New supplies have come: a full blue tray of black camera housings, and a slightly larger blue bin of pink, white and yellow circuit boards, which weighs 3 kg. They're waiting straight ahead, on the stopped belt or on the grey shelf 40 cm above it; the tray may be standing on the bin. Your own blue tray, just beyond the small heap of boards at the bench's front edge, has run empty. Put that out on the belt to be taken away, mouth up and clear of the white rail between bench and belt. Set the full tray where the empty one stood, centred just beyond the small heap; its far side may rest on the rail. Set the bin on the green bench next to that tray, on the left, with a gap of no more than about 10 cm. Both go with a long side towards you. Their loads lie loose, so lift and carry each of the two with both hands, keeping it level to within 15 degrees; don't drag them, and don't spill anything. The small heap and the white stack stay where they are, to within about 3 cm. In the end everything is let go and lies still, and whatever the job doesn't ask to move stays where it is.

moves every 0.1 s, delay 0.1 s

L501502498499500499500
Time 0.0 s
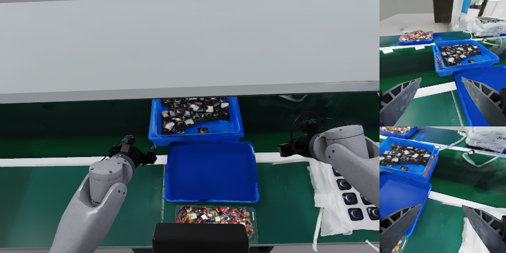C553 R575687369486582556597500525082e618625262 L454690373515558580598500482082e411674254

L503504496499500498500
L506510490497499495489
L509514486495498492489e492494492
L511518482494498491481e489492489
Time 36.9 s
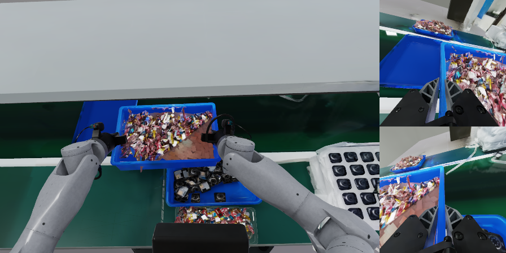C553 R516704395485561577597522502008e582666290 L426702392512562578598480501009e400664266

R473504470 L472504471
R471504471 L470504473499499501492
R469503473 L468503474
R467503474 L467503475
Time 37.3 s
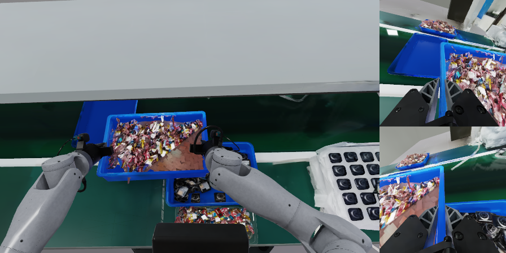C553 R506704385485561577597522502008e578669288 L416703382512561578598480501009e393658255

R467502474 L466503476
R467502474 L466503476
R467502474 L466503475
R466502473 L465504475
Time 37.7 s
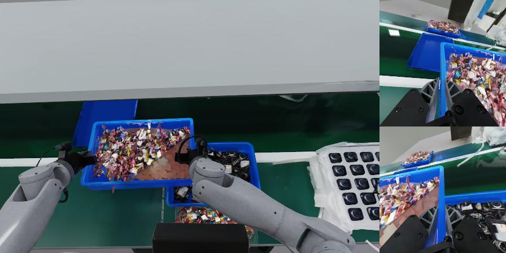C553 R494704377485561578597522501008e571673287 L404702374512561578598480501009e390651246

R466502473 L464505475
R465502473499498499493 L464504475
R465502473 L464504475
R465502473 L464504475
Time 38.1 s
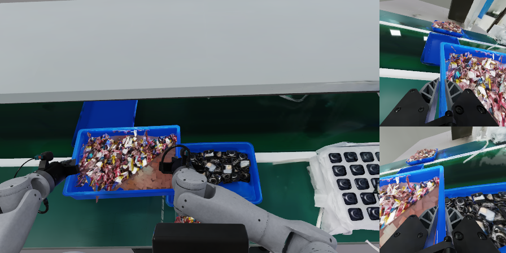C553 R482704369485562577598522501008e563676287 L392702366512561578598480501009e389647239

R466502473 L464504475499497500492
R465502473 L464504475499497500492
R465502472e471509485 L464504475
R465502472e470509482 L464503474
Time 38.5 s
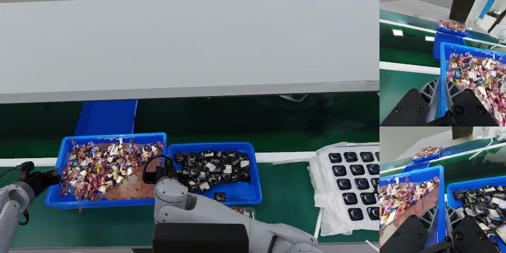C553 R470704361485562577598522501008e553678286 L380702358511561578598480501009e389644233

R468505472 L466506475
R470507474 L469509477
R478514478 L476515481
R483519481e489506481 L482521484
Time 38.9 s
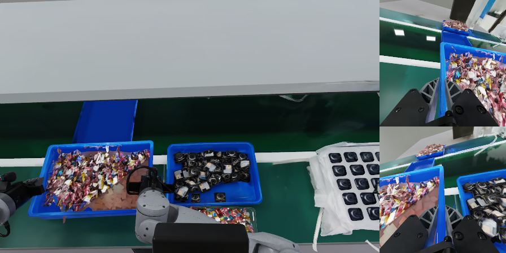C553 R459706354485562577597522501008e544680282 L369704350511561578598481502009e389642231

R492525486e496507480 L491527488
R497527489 L495528491
R500523492 L498523495
R499514493 L498514496
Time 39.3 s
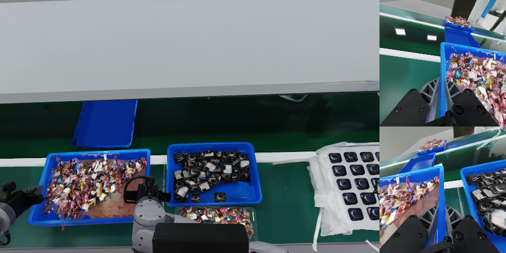C553 R457714351484562577597522502008e541681278 L367713347510562578598481502009e390644231

R499512493 L498512496
R499511493 L497512496
R499512492e501504489 L497513496
R498510493e500504489 L497511496
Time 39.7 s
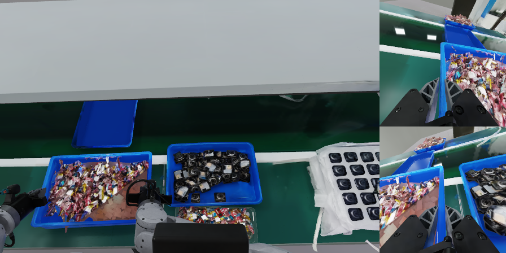C553 R457719351485562577597522502008e542682277 L368717347510561578598481502009e390645232

R498509493 L497509496
R498507493 L496507496
R498506493 L496507496
R498507493 L496508496
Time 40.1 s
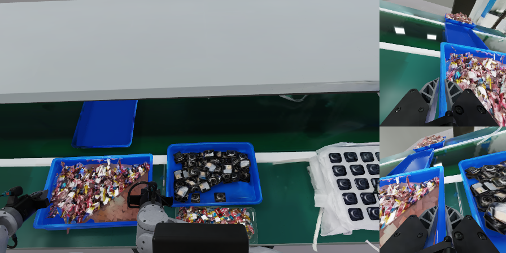C553 R458721351485562577597522502008e542682275 L368720347511562578598481502009e390646233

R498508493 L496509496
R497505493 L496506496
R497503493 L496503496
R497502493 L496503497
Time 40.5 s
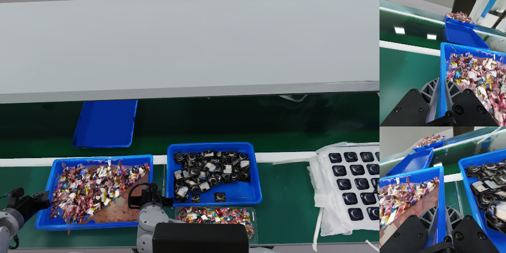C553 R458723351485562577597522502008e542682274 L368721347510562578598481502009e391647233

R497502493 L496503497
R497502493 L496502496
R497502493 L496502496
R497502494 L496502497
R498502496 L497501498
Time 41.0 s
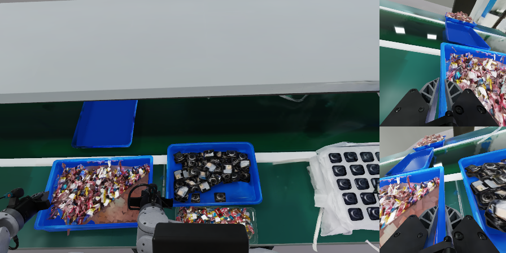C553 R457723350485562577598522502008e542683274 L368722346510562578598480503009e391647233

R499501498 L498501499
hold
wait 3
R500500499500499500523 L499500500500500500522
R500500500500499500523 L499500500500500500522
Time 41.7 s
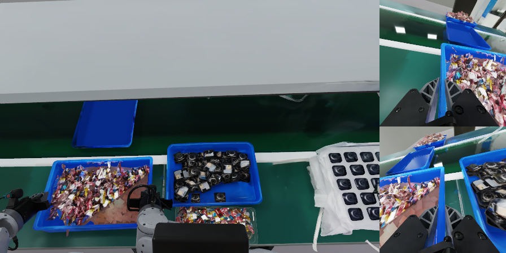C553 R457723349484562577598522503010e542683274 L367722347510561578598480503010e391647233

R501503499500500500517 L501503498498500500517
R504507499 L503508494
R504506499 L503506495
R503504499 L503504497
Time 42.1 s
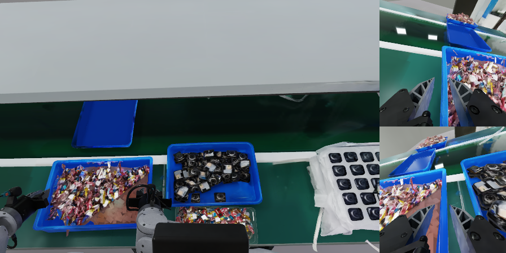C553 R456722350483561578597522504029e542683274 L367721347509561578598481503029e390646233

R502503499 L502503498
R502498498 L500497497
R503493497 L499493496
R504483494 L497482494
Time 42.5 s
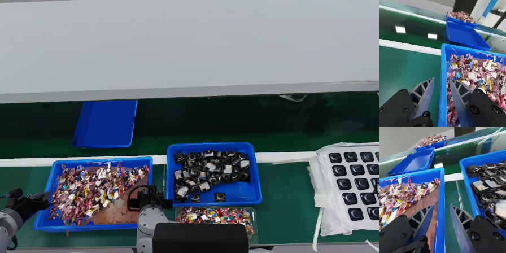C553 R457722349484562577598521503029e542683274 L367721346510562578598481503029e390646232

R506476491 L497475492
R509470491500500501506 L492470492501500500507
R513468493500500501506 L488469492501500500507
R521467497500500501519e513504487 L479468495500500500520
